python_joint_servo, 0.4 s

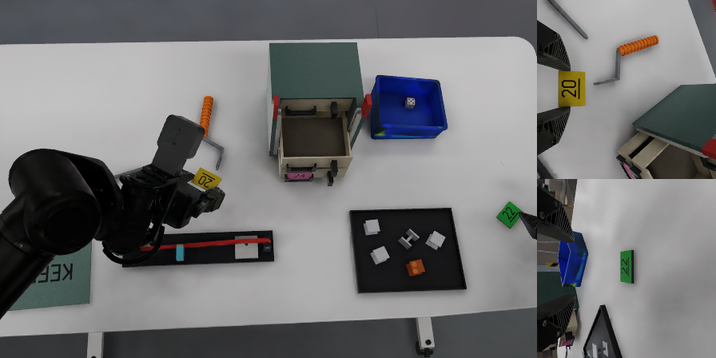R joints -8 -30 -32 -72 -168 -6 -84, 453 -475 79, 57 57 -60, -71 70 -1, 61. L joints -36 35 -40 -106 79 68 39, 491 90 64, 49 -27 -83, -49 -87 0, 43. Camera 174 11 858, 38 -4 -92, -2 -100 4
right.servo_j([-0.147, -0.527, -0.559, -1.262, -2.924, -0.113, -1.470])
right.gripper.move(0.061)
left.servo_j([-0.628, 0.618, -0.699, -1.855, 1.387, 1.184, 0.676])
left.gripper.move(0.043)

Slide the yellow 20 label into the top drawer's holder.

right.servo_j([-0.146, -0.519, -0.578, -1.267, -2.904, -0.116, -1.481])
right.gripper.move(0.062)
left.gripper.move(0.033)
